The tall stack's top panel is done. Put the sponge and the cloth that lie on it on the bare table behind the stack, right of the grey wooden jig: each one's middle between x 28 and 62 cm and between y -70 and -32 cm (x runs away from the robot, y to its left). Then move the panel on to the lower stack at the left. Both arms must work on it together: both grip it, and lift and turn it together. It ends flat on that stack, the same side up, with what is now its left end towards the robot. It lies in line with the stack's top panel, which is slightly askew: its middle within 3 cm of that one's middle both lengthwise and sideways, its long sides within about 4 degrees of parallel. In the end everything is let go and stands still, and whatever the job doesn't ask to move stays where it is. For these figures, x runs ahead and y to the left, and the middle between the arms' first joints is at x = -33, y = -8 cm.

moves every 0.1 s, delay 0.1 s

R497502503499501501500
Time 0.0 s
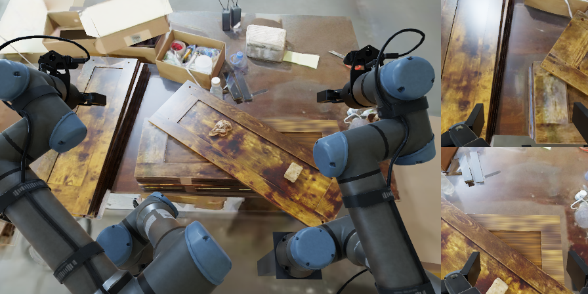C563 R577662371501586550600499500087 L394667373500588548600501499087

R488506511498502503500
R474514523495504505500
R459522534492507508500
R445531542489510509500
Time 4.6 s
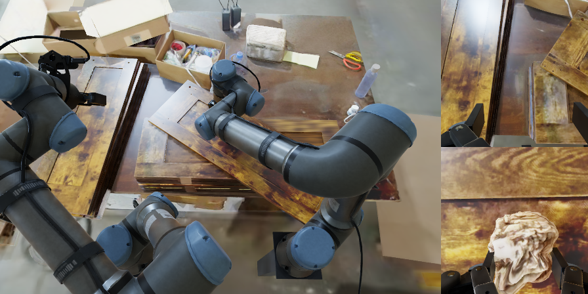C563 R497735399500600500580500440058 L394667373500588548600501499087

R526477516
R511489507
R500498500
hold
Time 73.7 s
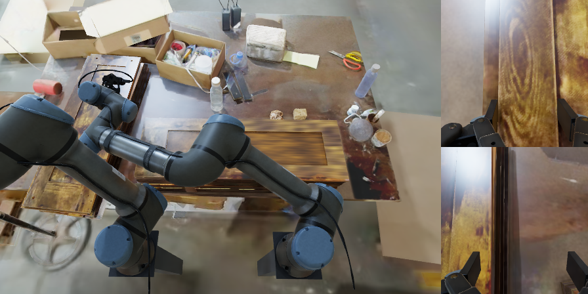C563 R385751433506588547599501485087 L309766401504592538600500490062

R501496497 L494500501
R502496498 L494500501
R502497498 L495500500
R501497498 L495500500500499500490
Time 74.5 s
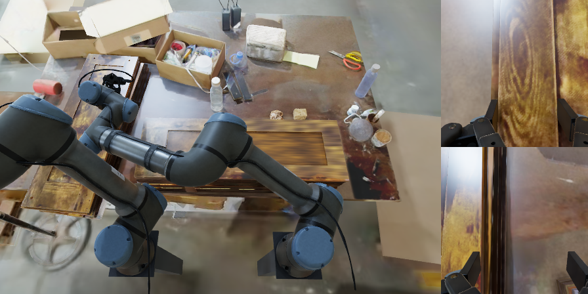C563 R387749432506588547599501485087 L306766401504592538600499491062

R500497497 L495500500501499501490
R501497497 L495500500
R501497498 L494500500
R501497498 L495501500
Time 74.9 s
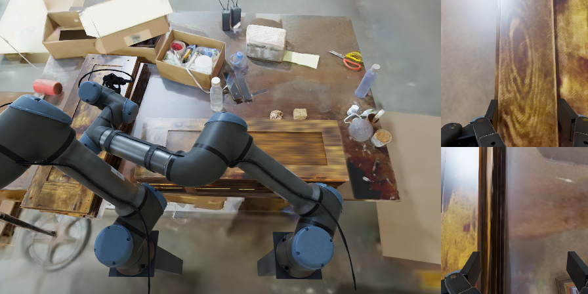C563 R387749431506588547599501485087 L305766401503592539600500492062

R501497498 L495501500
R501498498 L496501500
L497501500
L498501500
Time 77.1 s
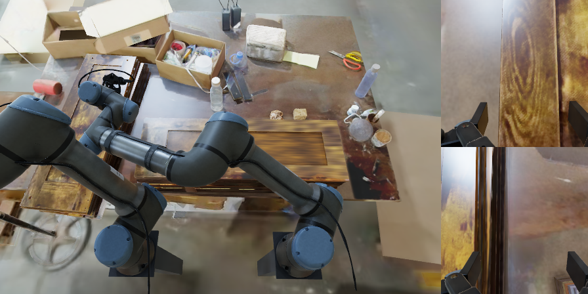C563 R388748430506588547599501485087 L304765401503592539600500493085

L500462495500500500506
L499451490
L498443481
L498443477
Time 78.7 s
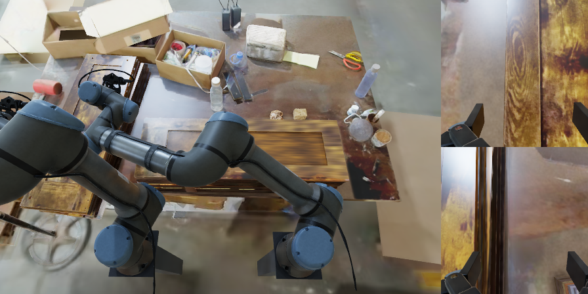C563 R388748430506588547599501485087 L304742394503592539600500493088

hold
hold
hold
hold
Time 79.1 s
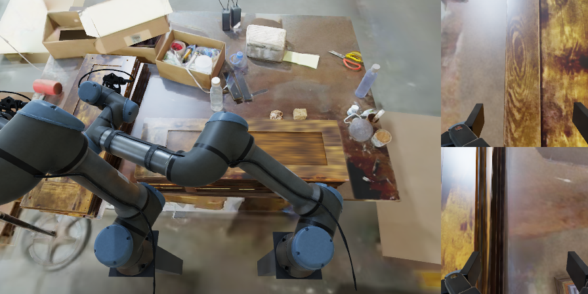C563 R388748430506588547599501485087 L304742394503592539600500493088

done
